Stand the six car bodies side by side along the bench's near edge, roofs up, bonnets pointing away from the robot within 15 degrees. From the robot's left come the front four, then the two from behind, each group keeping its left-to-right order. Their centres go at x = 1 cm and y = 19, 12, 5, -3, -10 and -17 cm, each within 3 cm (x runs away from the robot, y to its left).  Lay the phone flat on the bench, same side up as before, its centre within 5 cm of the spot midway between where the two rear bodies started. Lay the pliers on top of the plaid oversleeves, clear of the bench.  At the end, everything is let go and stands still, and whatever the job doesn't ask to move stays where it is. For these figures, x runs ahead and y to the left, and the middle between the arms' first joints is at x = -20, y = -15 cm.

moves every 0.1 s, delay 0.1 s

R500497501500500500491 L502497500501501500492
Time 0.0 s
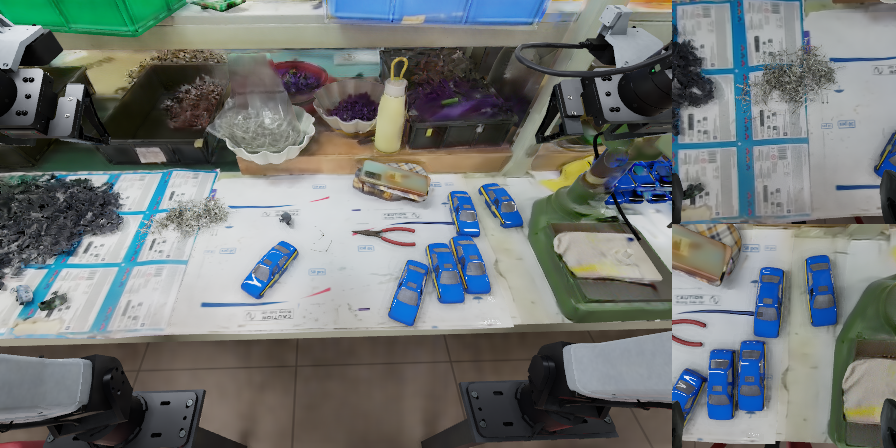C550 R586559348495588547600502507098 L412558343500588548600500500098

R499493503500500499491 L505493501501501501492
R497499506495501499486 L517502498497505500488
R494504509490502499490 L529510496492508500492
R492526513484504498487 L542524494489512501488
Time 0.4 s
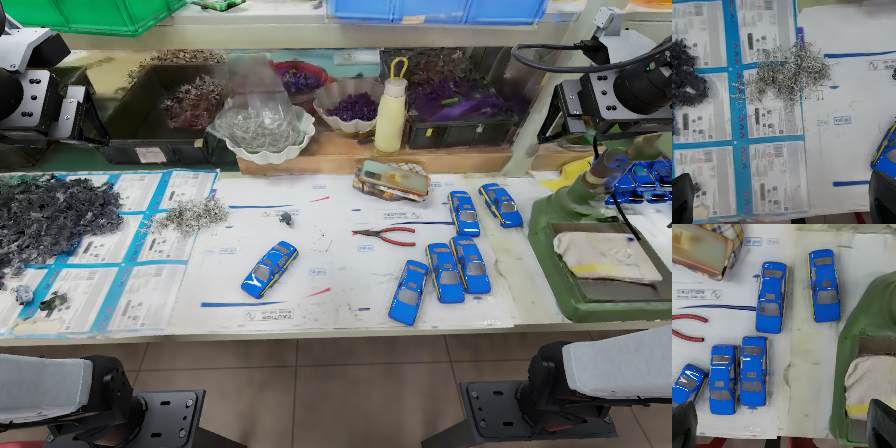C550 R585561349494591542600502508083 L416559343503589546600499496085

R492545516480506498491 L548537493487513502491
R492557521478507498490 L552551491485513503488
R492565525477507498494 L552555493486512504491
R491565536479507498500 L552558493486512505494
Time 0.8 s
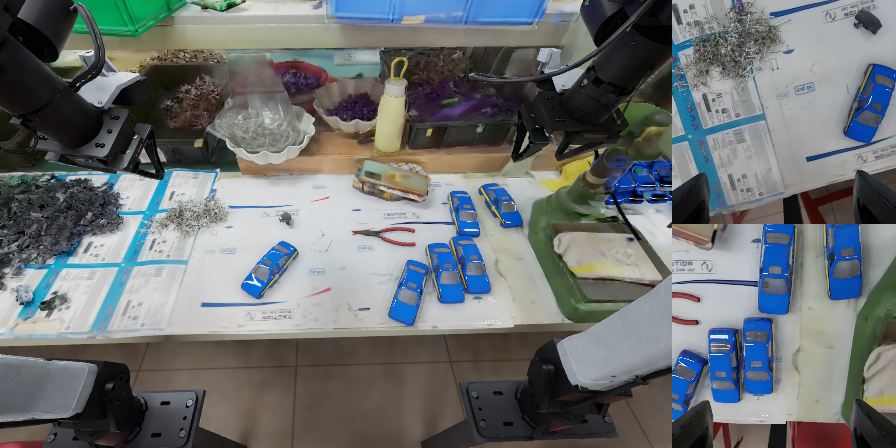C550 R581575355496598520600503505068 L433572340509595531597498476070

R491562543481507498500 L551560493486512506500
R491560549483506498500 L551560492487512507500
R491556552485506498500 L551560492487512508500
R492554537488505498500 L548560492488511508500
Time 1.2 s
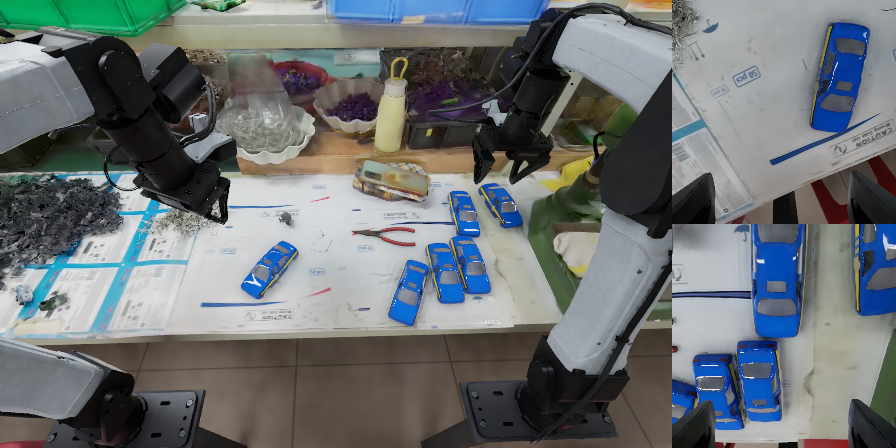C550 R578602371497600492600503500067 L455595337507599511590498457066

R494553522491504498500 L544560493489510508500
R497533512497503498500 L530552494493507506500
R498517508 L520545495496504505500
R499507503 L508528497498501503500
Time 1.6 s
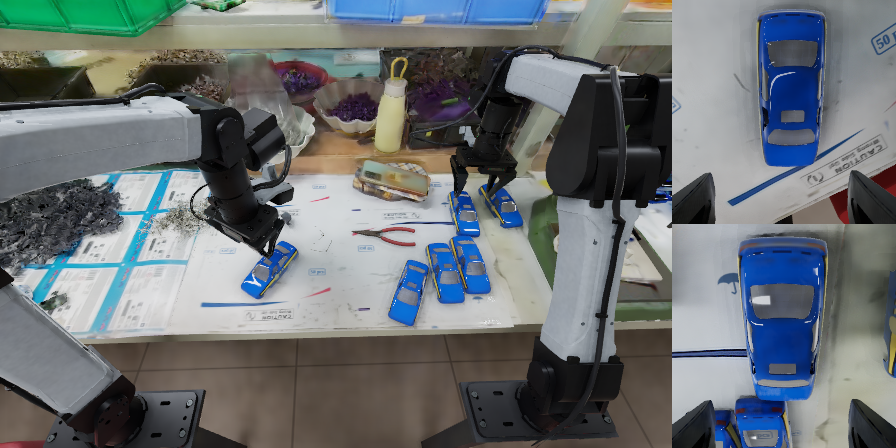C550 R576616376497599483600502497067 L466612336503600501585498447066

R499505500 L503517498
R499504499 L500508499
R499503499 L501505500
R499503499 L500504499
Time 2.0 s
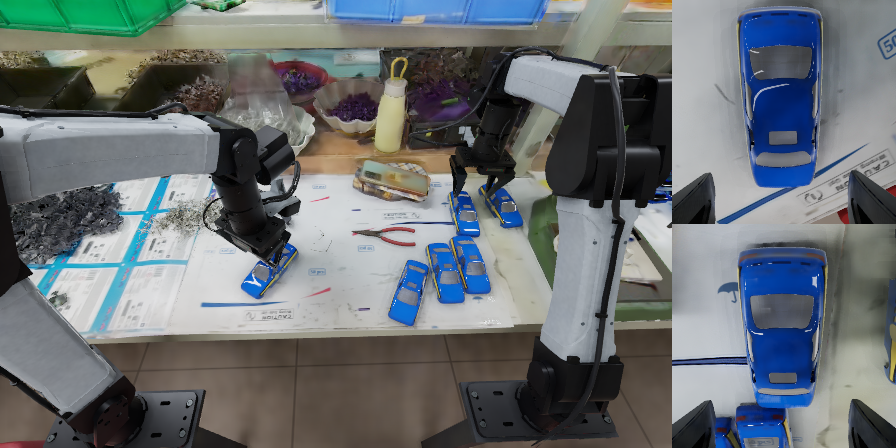C550 R576616376497599484600502496067 L468617335501600499584498446066

R499503500 L501503500
R499502500 L501503500
R499502500 L501503500
R500502500 L501502500
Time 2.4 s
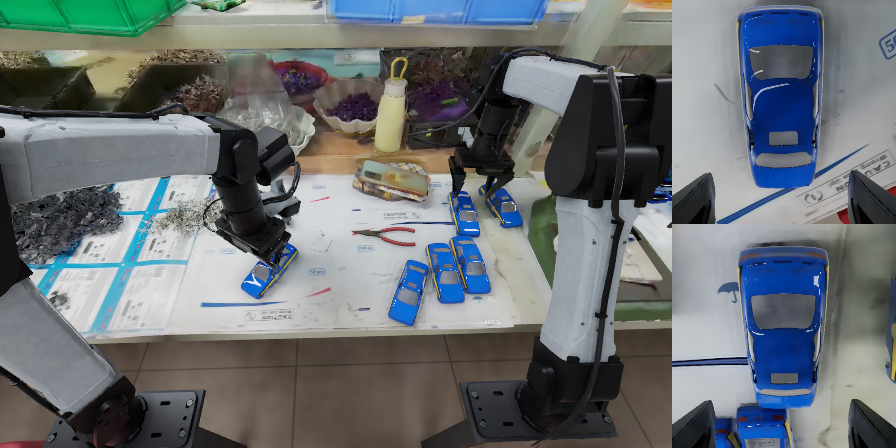C550 R576617376498599484600501496067 L468617335501600499585498447066

R500502500
hold
hold
hold
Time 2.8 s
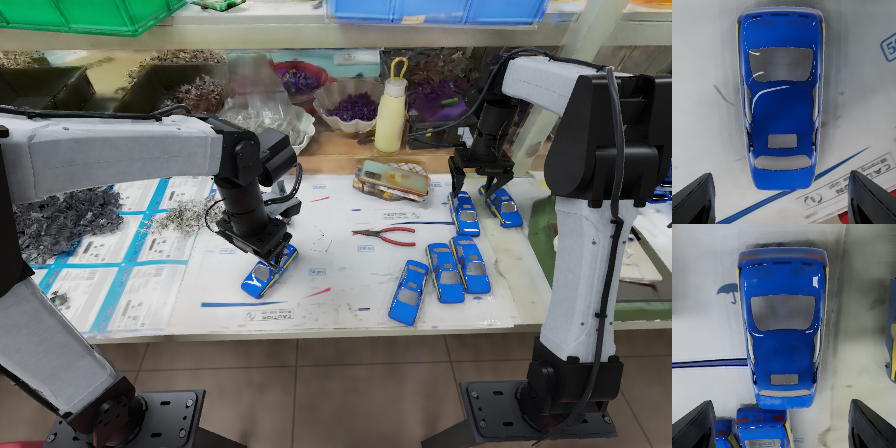C550 R576617376499599484600501496067 L468618335500600499585499447066

hold
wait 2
R500504500 L500504500
R501507500 L500508500
R501515498 L500516499
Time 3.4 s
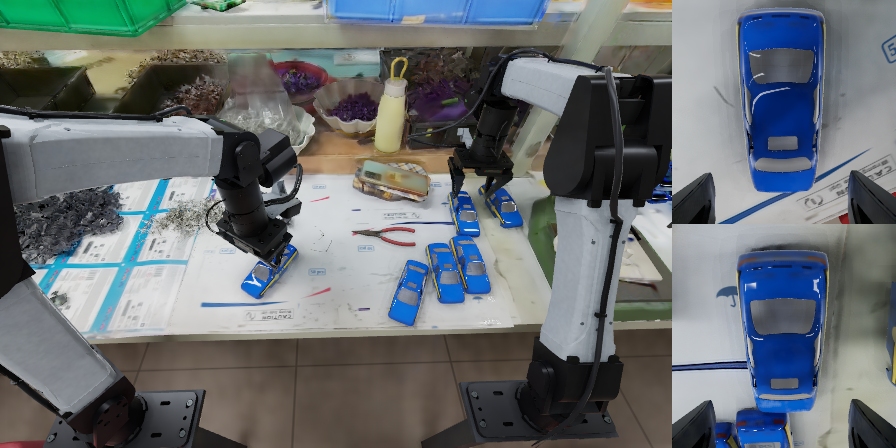C550 R576618376499599484600501496067 L468618336500600500585499447066

R501521498 L500521499
R501525497 L500525499
R501526497 L500526498
R501521497 L499520498
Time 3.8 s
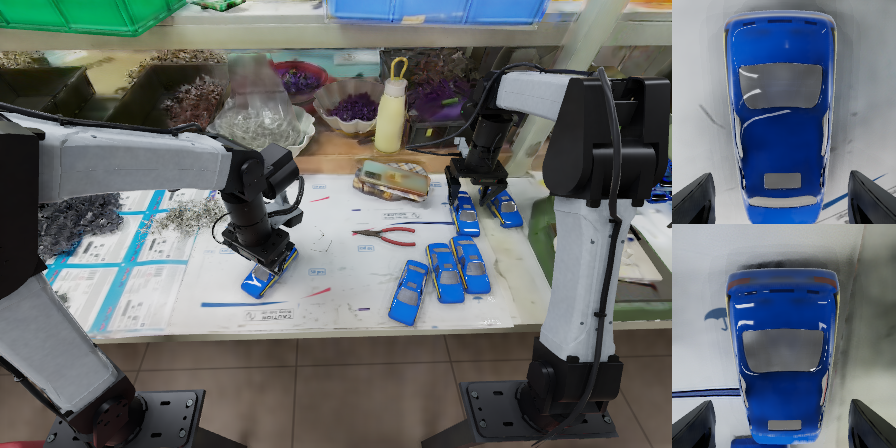C550 R576625377499599485600501496067 L468626336501600500585499447066

R501515497 L499514498
R501507498 L500506500
R501503499
hold
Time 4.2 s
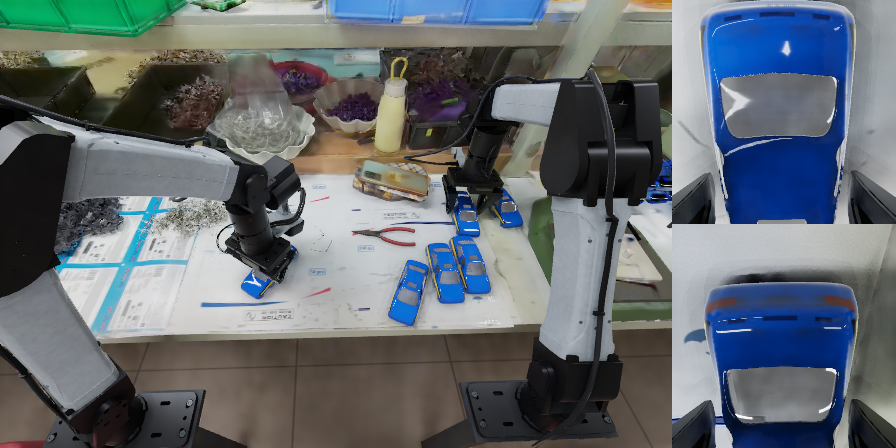C550 R576630376499599484600501496067 L468631335500600499585499447066

hold
hold
R501501499499500500460 L500500500500500500460
R501501499499500500460 L500500500500500500460
R501500499499500500460 L500500500500500500460
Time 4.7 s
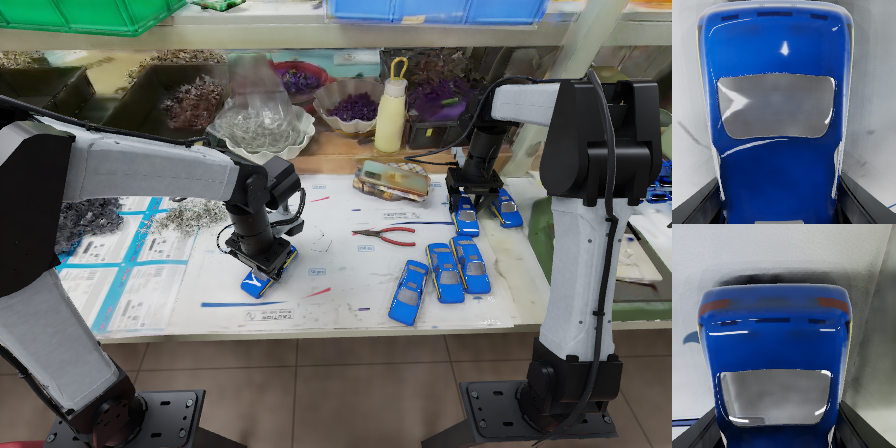C550 R576630376499599484600501496051 L468631335500600499585499447052

R501500500500500500460 L500500500500500500460
R501484504502500500460 L502486504502500499460
R501468507504500500490 L505473507504500498490
R500451508505499500490 L499462507505510498490
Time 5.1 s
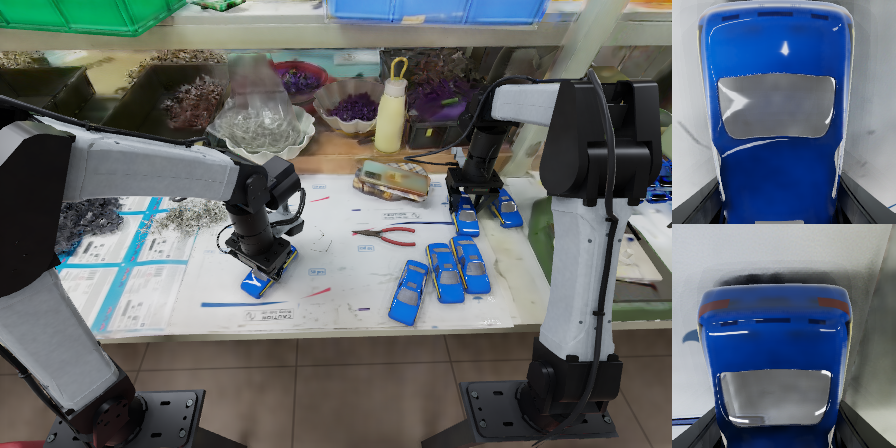C550 R576629375499598482600500496051 L468630335500600499585500447052

R500439511508499500490 L493452509506519497490
R493440506508492500490 L477459505506539496490
R487444502509485501490 L464471503506556497490
R471457490508469501490 L453483498504568499490
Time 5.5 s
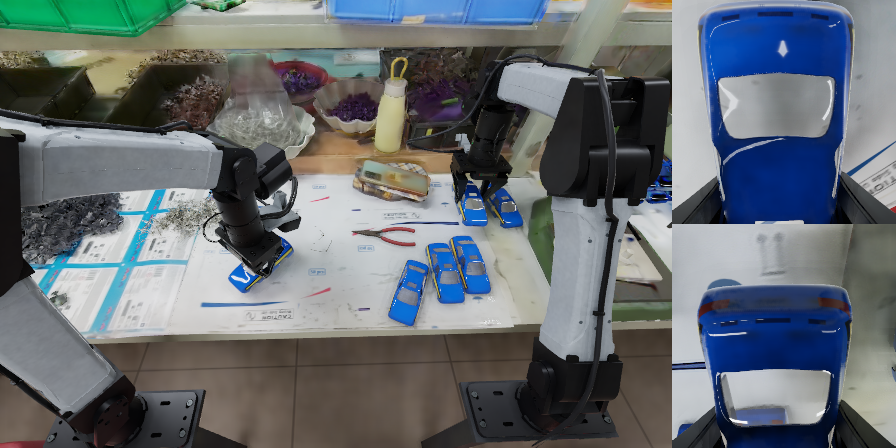C550 R576618374499598479600500498051 L464622334500600499572500431052

R459468481507455501490 L449491491502576501490
R446476470506439501490 L450499492502580501490
R440482465505430501490 L451505493503582501490
R438483463504424501490 L458514493502573501490
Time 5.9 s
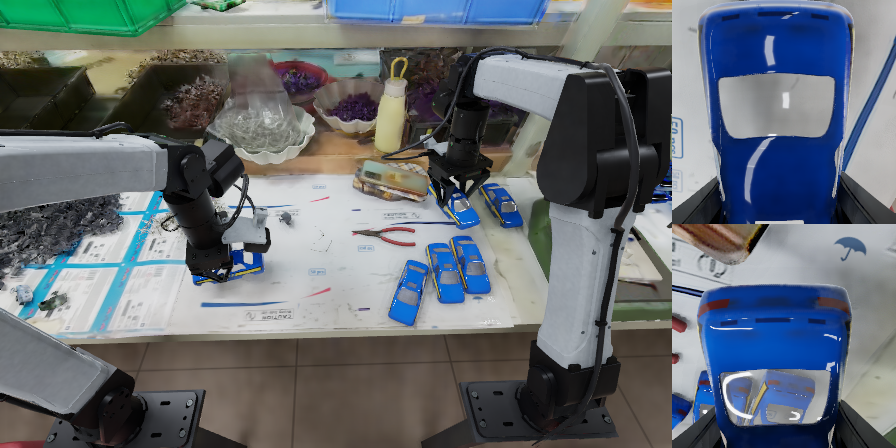C550 R561614367507598483590501543051 L448622331500600499516499401052

R439482463505421501490 L465520496501565500490
R439482464505420502490 L479518497500546500490
R439482463504419501490 L490513499500529499490
R439482463504419501490 L497507500500516499490
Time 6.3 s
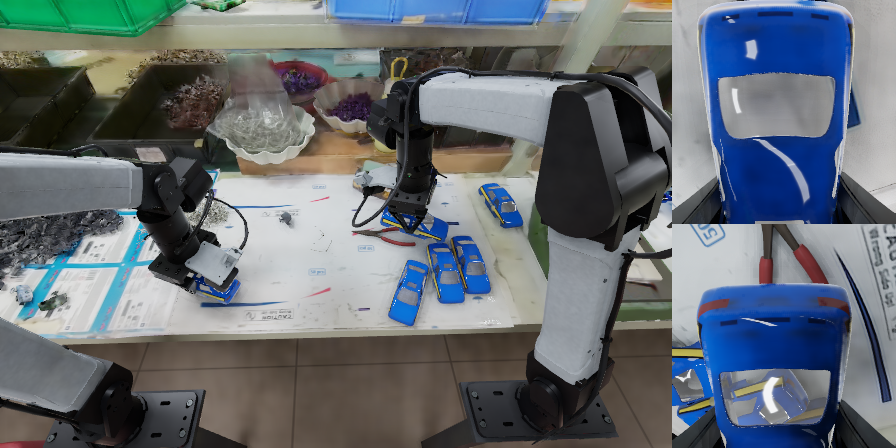C550 R538613353516599494530501595051 L437629330498600499463499407052

R438483463504419501490 L498503499499509499490
R436484465503419501490 L498499500500505499490
R433484467503419501490 L498499499500503499490
R434489468503421502490 L498499499
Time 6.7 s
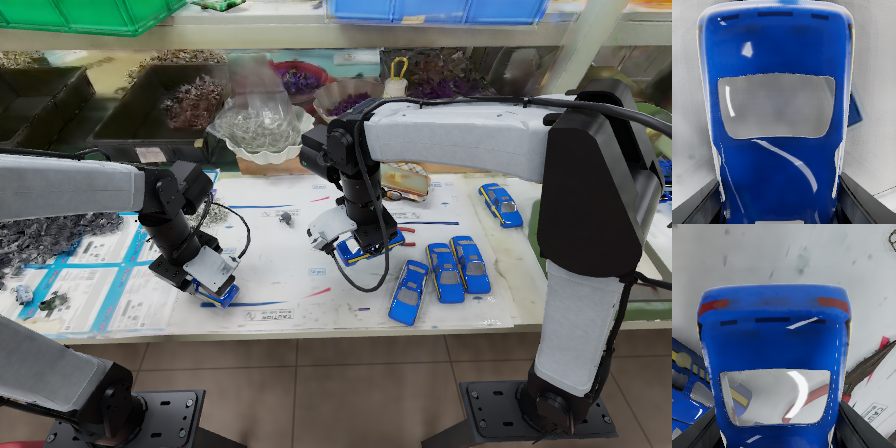C550 R516613339514599507449501586051 L437631330498600500454499411052

R434493469503423502490 L498499499
R446509473502433501490
R457524476501442499490
R475533484500459498490
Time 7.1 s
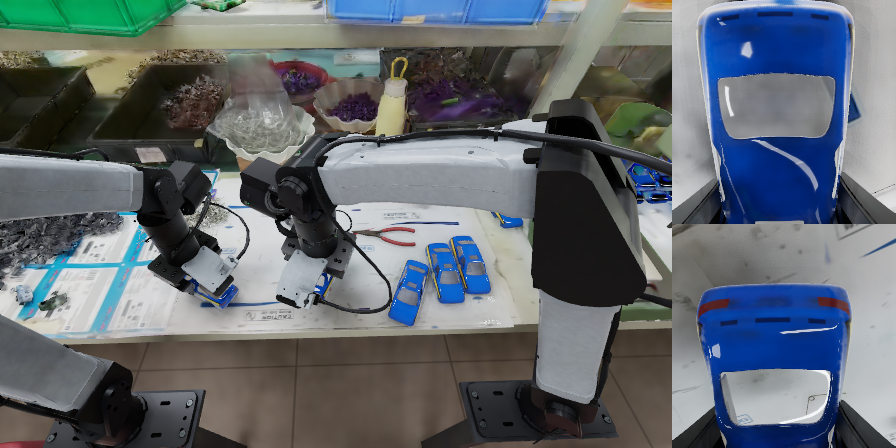C550 R495616328501599517404497528051 L437631330499600499453499412052

R489538487499472496490
R496529492499484497490
R499519495499490498490
R499507496499494500490
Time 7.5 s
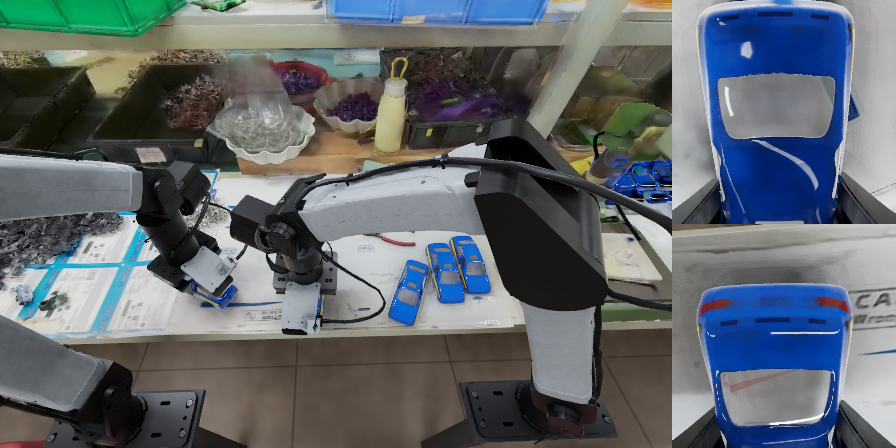C550 R491628325500599517400500501051 L436631330499600499453499412052

R498501497500496501490
R498498497
R499498497
R499498497
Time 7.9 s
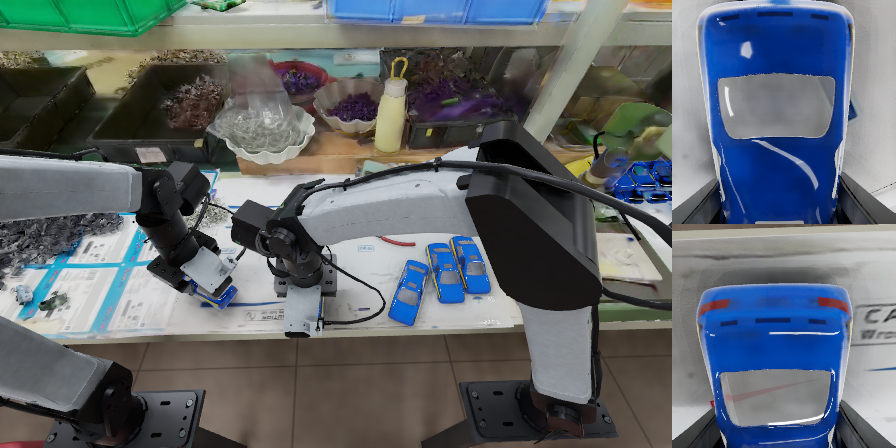C550 R490630325500599517400500498051 L436631329499600499453499412052

R499498497
R499498497
R499498497
R500498497
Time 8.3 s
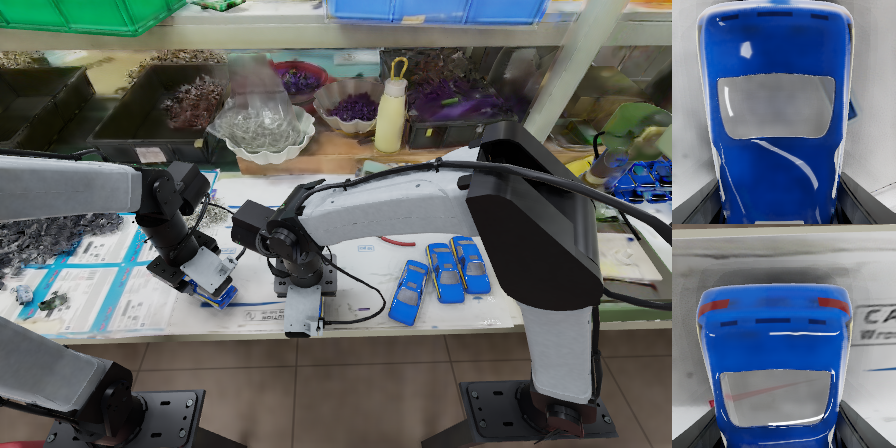C550 R490630325499599517400500498051 L436631329499600500453499412052

R500498497
R500499497
R500498498
R500498499
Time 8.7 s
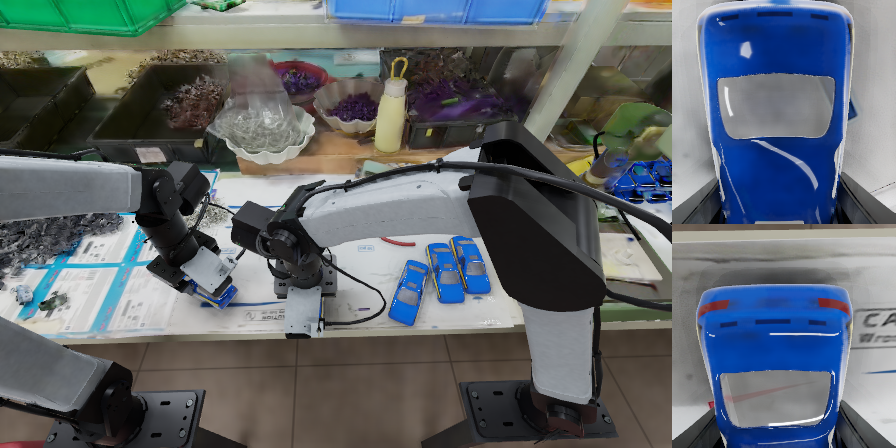C550 R490630325499598517400500497051 L436631329499600500453499412052

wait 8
R499498500499500501515 L501500501500500500515
R499498500499500500515 L501500501500500500515
R495483502501500502513 L502485505502500499513
R493468506503501504500 L503470509505500499500
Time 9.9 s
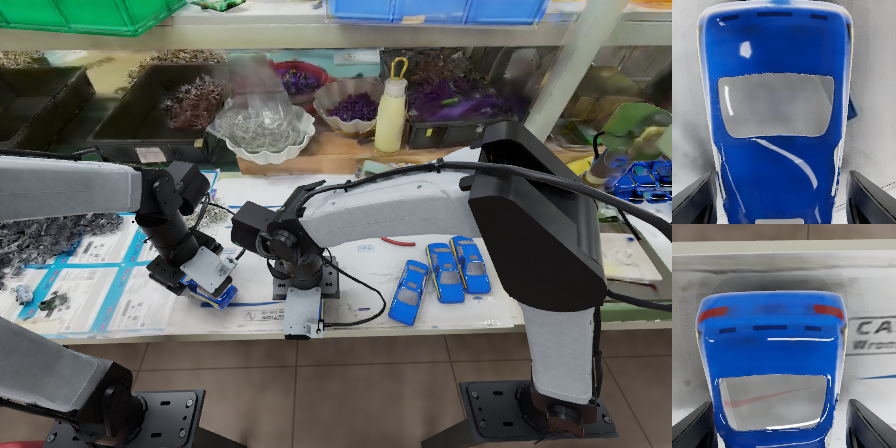C550 R490630323499599515400499497065 L436630329499600499453499412065

R490451509505501506500 L503454511506498499500
R488438510505501507500 L502446509505495499500
R496441511504507506500 L502454505503483499500
R502450511503513505500 L502463505502471498500
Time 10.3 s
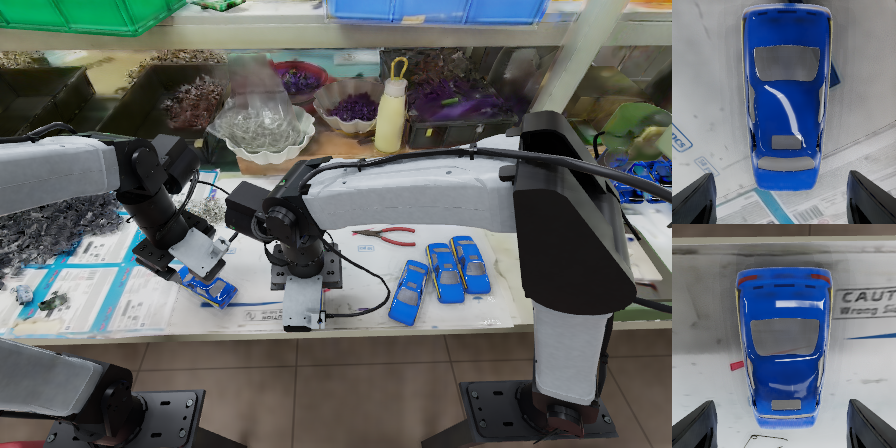C550 R491617323498599515400499497065 L437616330500600503455502411065

R520472513501528503500 L503479503501453497500
R533489514500541502500 L503490503500439497500
R549497519499558501500 L503496501500427496500
R560502518497569501500 L503497501499419496500
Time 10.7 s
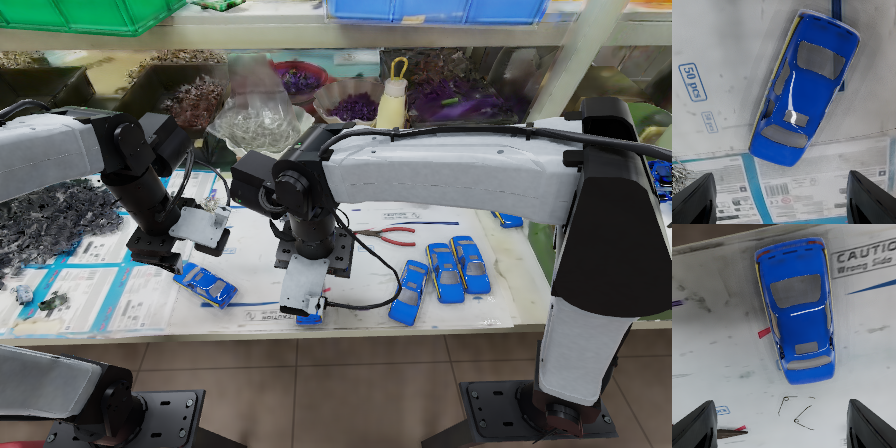C550 R497609324500599514402497521065 L437610331500600504497504400065

R563501519498577502500 L504497501499415496500
R564499518498580503500 L504497501499413495500
R563499517499582504495 L505497500499413496500
R563500516499582504495 L505497500499412496500
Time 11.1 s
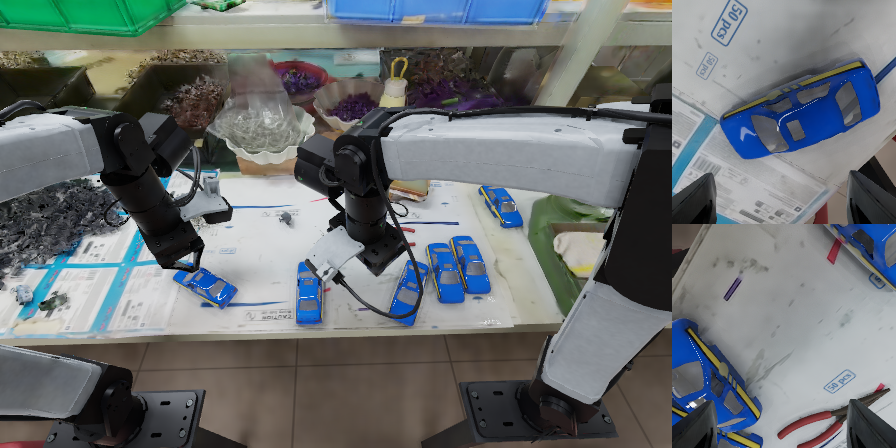C550 R521609330507600505451499587063 L437610331501600504578502437065

R563501514500582504500 L505497500499412496500
R563501514500582504500 L505497500500412496500
R562501515501581504500 L505497500499413496500
R562501516502581504500 L505498499499414496500
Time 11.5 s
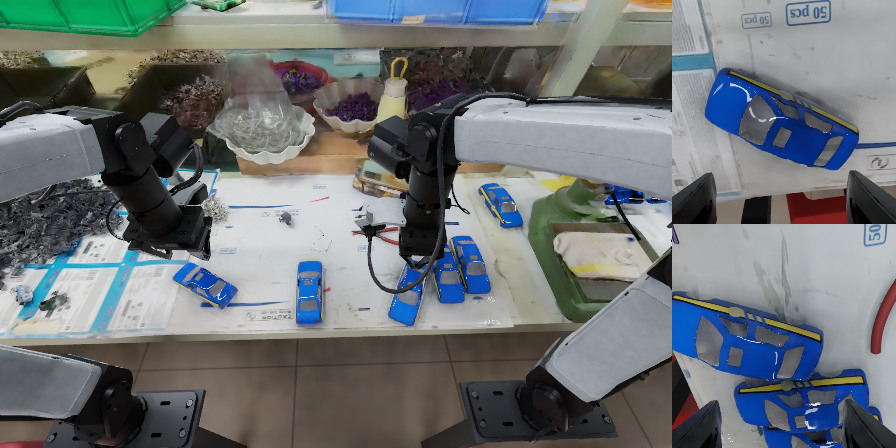C550 R540609334504600499521500598061 L438609331502600504600498506065

R560501515503579503500 L503505496497422498500
R559501515503578503500 L502511494496430500500
R552504514503569502500 L501519493495447501500
R546507513503561501500 L500526492494461502500
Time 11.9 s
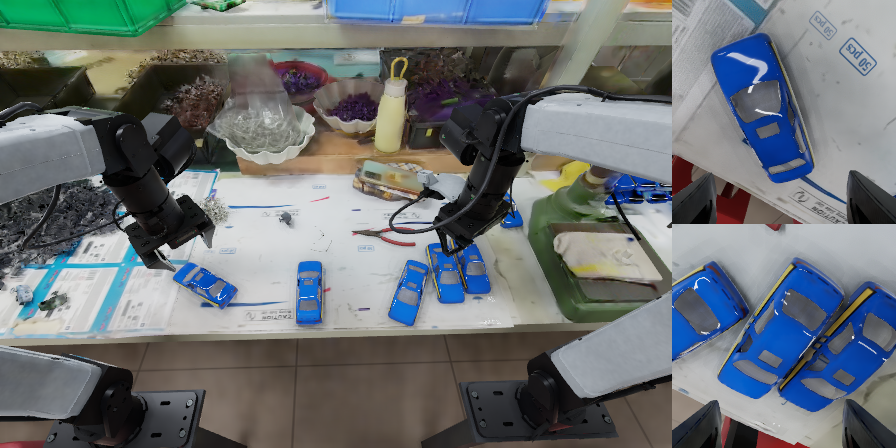C550 R560609338499600499585501553061 L439610330502600503569496572065

R533515509501544499500 L500526494495476502500
R524521506499532499500 L500524494495487503500
R514520503498519498500 L500518494496494503500
R510518502497512498500 L499514494496497503500
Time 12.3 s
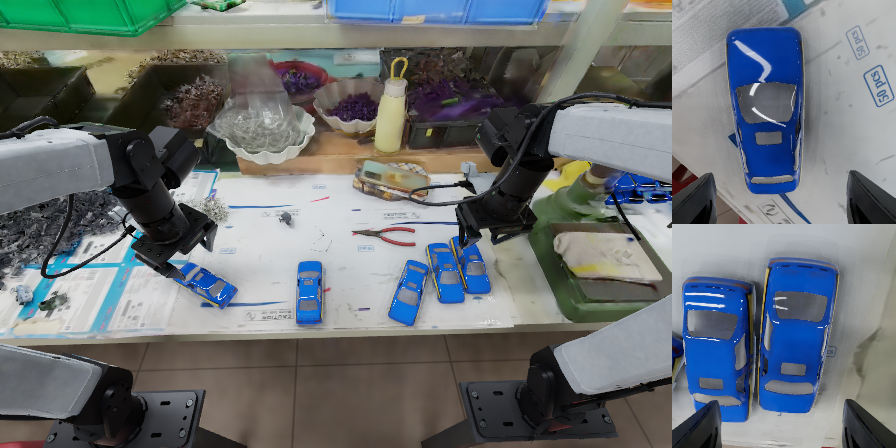C550 R569613341498600502599502512061 L439615330503600503548496588065

R507513502497507498500 L499511495496498503500
R507510502498505498500 L499511495496499503500
R507507502498505498500 L499510496496500503500
R508507502498504498500 L499510496496500503500
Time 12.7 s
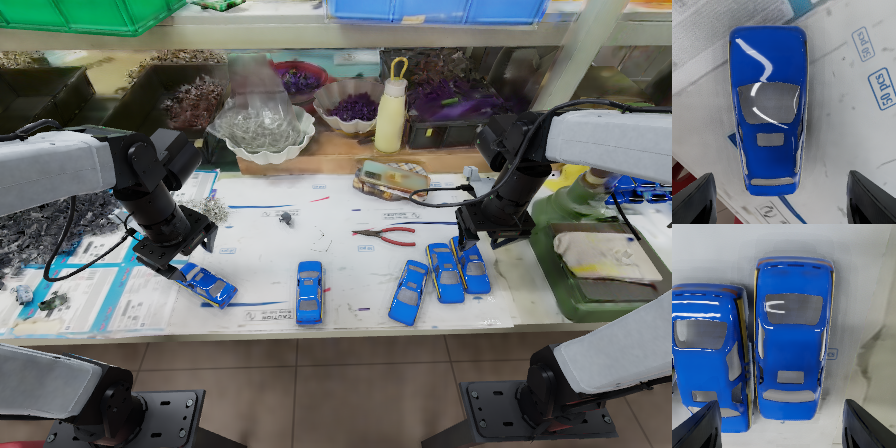C550 R569615341497600502600503507061 L439615329503600502546497589065

R508506503498504497500 L499509496497500503500
R508506503498504497500 L498505498
R506505503499503498500 L498502499
R505502503 L497501500
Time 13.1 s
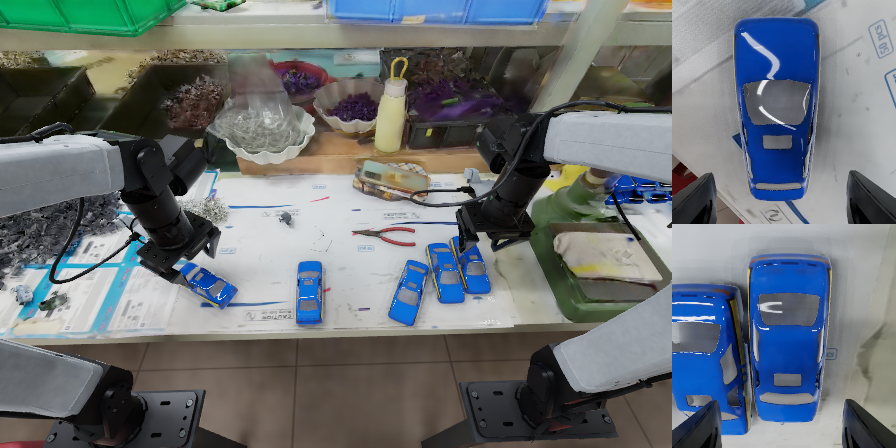C550 R570617341497600499600503505061 L439617328501600499546500589065

R504500502 L498501500
R502500501
hold
hold
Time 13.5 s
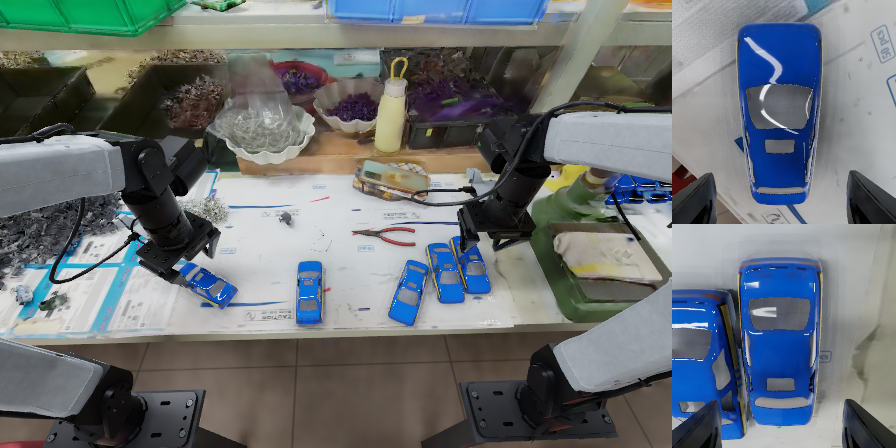C550 R571617341498600500600502504061 L439618328500600499546501589065

hold
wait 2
R500501501
R501502501
R502506501
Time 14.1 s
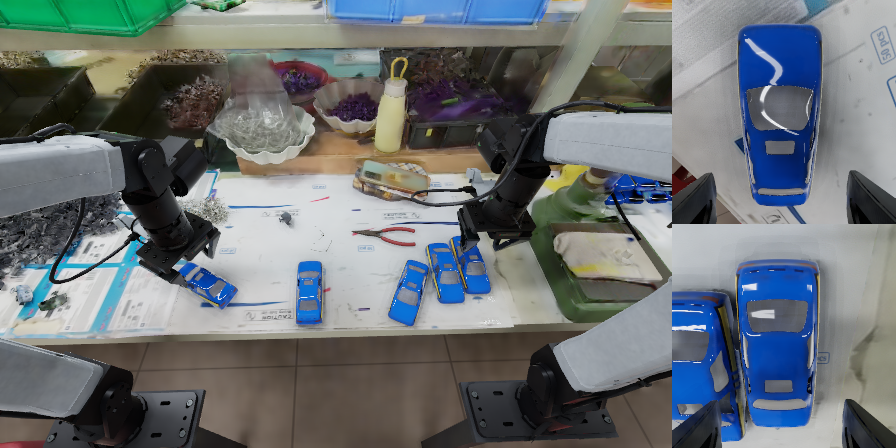C550 R571617341499600500600501504061 L439618328500600499546501589065

R502511499500500499500
R502515497
R502517494
R501514494
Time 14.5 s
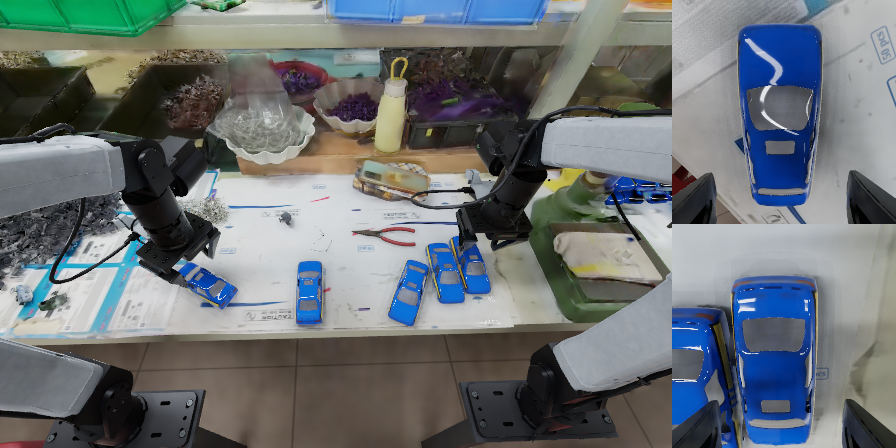C550 R571620343499600502600501503061 L439618328500600499546501589065

R501511494
R500507494
R500505495
R500504495
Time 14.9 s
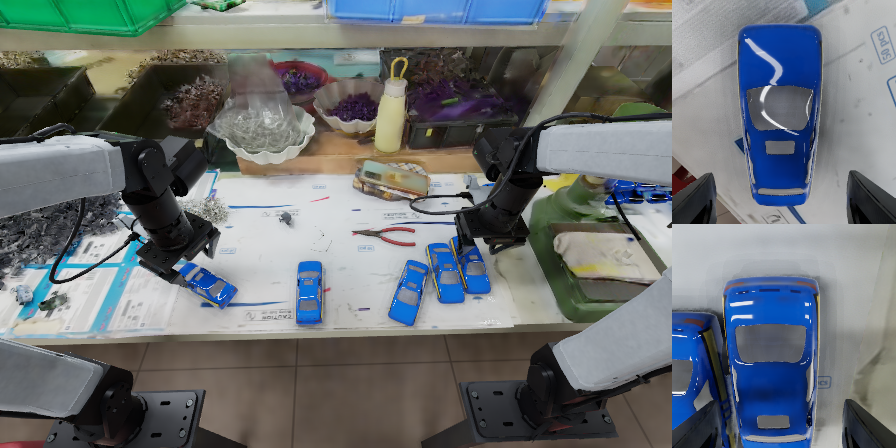C550 R571622343499600502600501503061 L439618328500600499546501589065

R500504495
R500504495
R500504495
R500502497
R500501498
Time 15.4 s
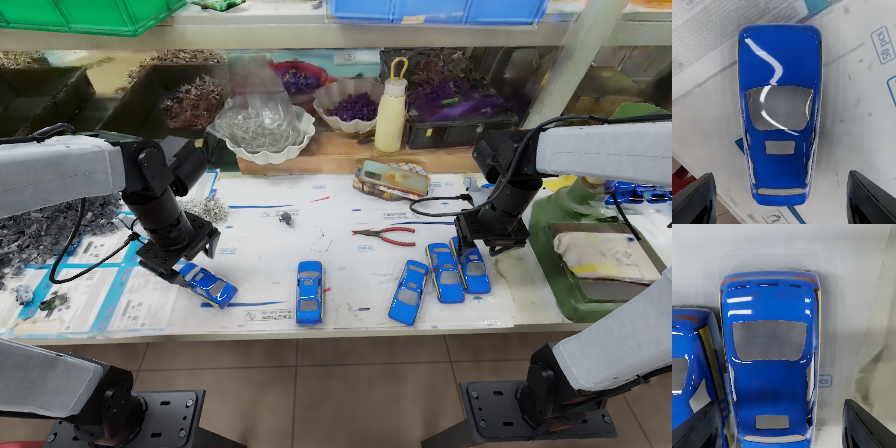C550 R572623342499600501600501503061 L439618328500600499546501589065

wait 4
R500501500 L500503500
R500502500 L500507500500501500500
R501507500 L500515499
R501511500 L500521499499502500500
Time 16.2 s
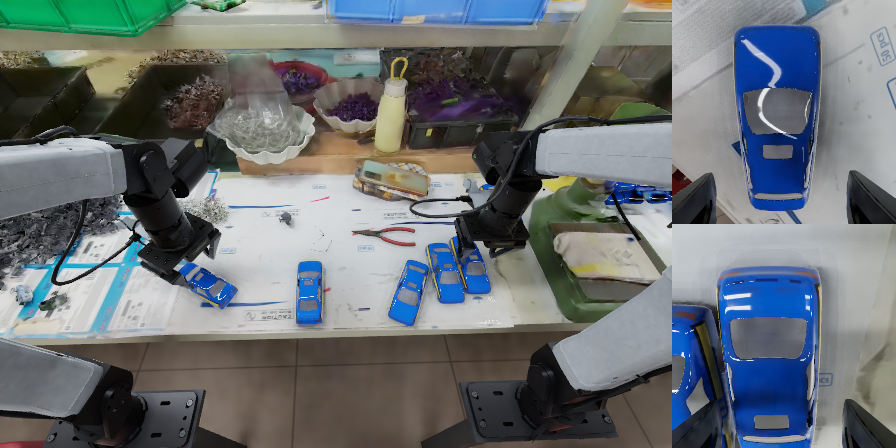C550 R572624342499600501600500503061 L439619329500600500546500589065

R501514499 L499525498
R501514499 L499525498
R501511500 L499519497
R501508500 L499514497
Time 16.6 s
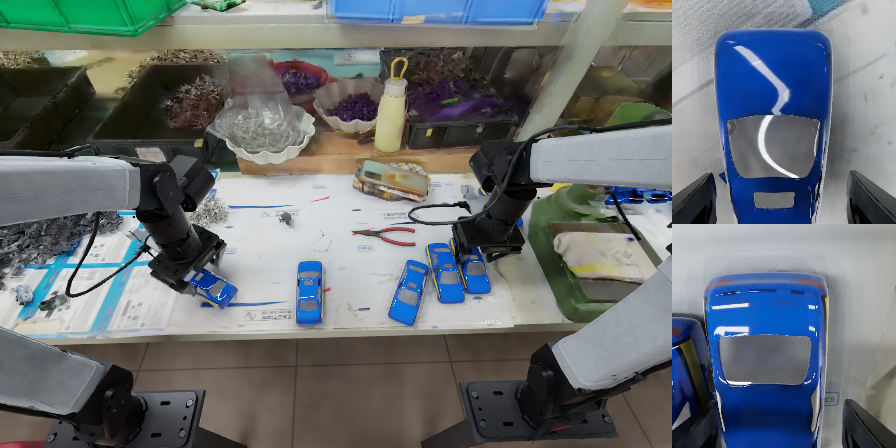C550 R572629341499600501600500503061 L439629328500600499546501589065

R501504500 L500507499
R501502500 L500503499
hold
hold
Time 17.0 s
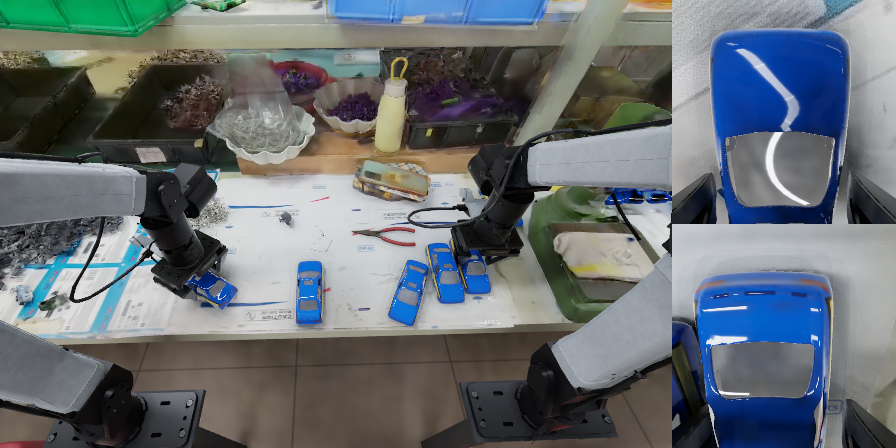C550 R572630341500600500600500503061 L439630328500600499546501589065

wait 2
R500501501500500501460 L500500500501501499460
R500501501500500501460 L500500501501501499460
R500500500500500500460 L500499500500501499460
R500500500499500500460 L500499500500501500460
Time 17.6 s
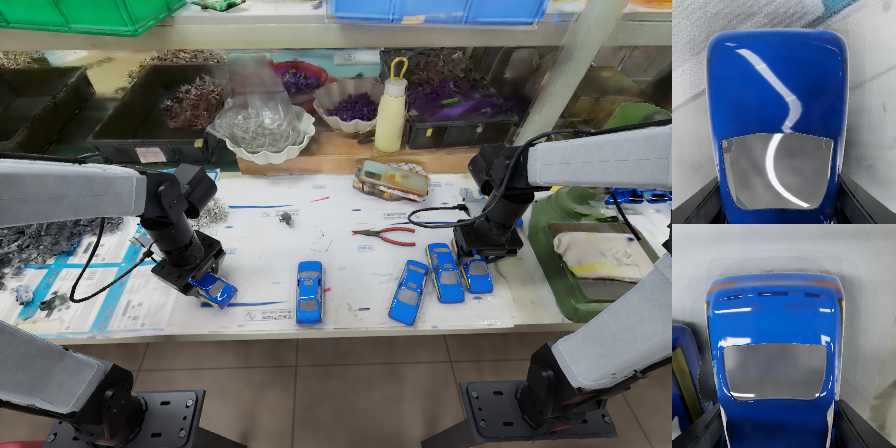C550 R572630341500600501600500503052 L439630328500600499547501588052

R500486505502500501460 L501487504502500499460
R499472509504500501490 L502474509505500498490
R499458510505500501490 L495463508506510499490
R497445515508500501490 L488454511508520498490
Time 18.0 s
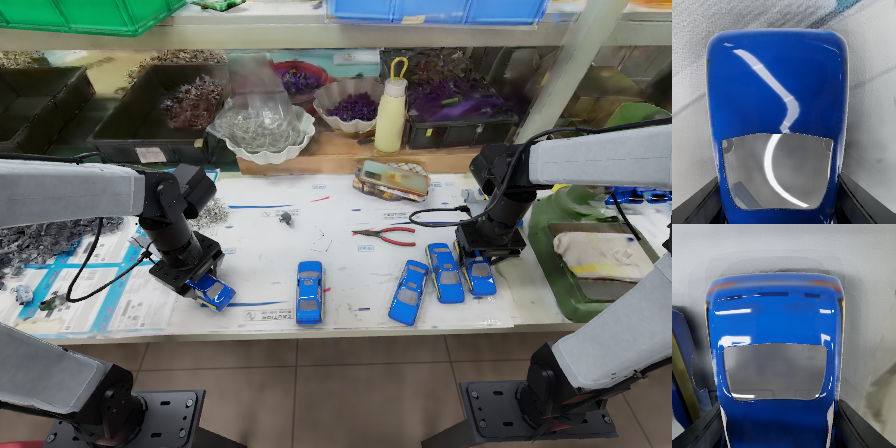C550 R572627340500600496600500503052 L438627326499600498550502586052

R493448515510496501490 L475465505506536499490
R488457513509492501490 L466479499504549500490
R474473506506479501490 L462495495502559502490
R460482503505467501490 L461506492502565502490
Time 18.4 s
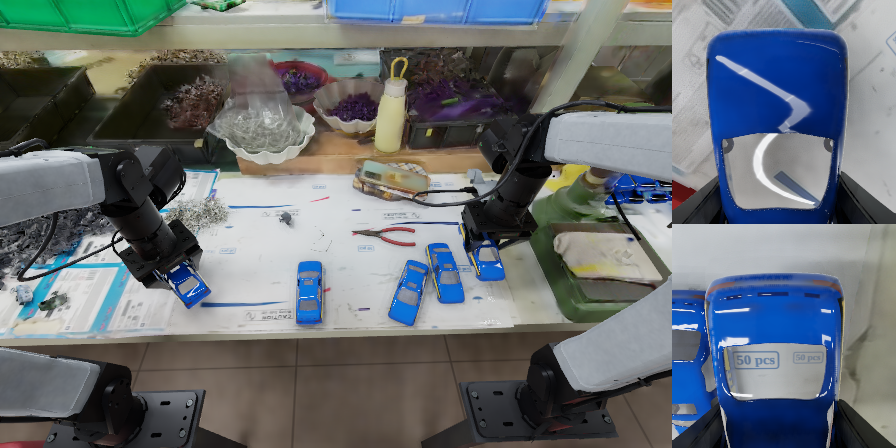C550 R570617341500600499600500509051 L429620326500600501578499562052

R442486499505451501490 L464518490500561502490
R430487497504440501490 L469523493499556501490
R421488495504431501490 L481519496499539501490
R419490494503426501490 L491517497499525501490
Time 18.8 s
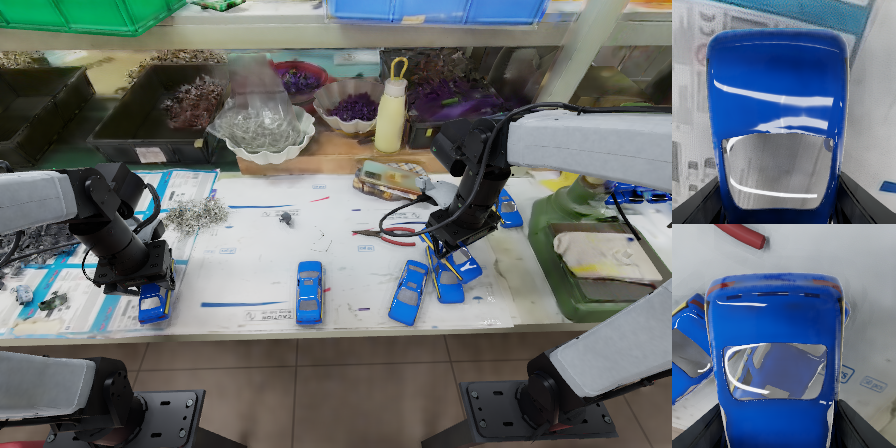C550 R553616338499600500583500555051 L419627323500600500598500519052

R419490492503424501490 L496509499500513500490
R418489491503423501490 L497504500500506500490
R417488490503422501490 L497500502
R417489490503421502490 L498500502
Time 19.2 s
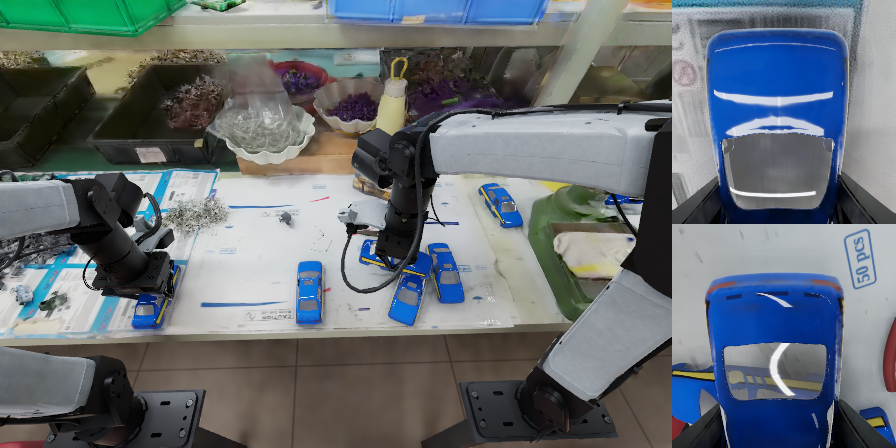C550 R526616334499600500519500598051 L418630322500600500600500502052

R417489490503421502490 L498500502
R418489488503420502490 L498500502
R418489487503420502490 L498500502
R419489487503420502490 L498499502
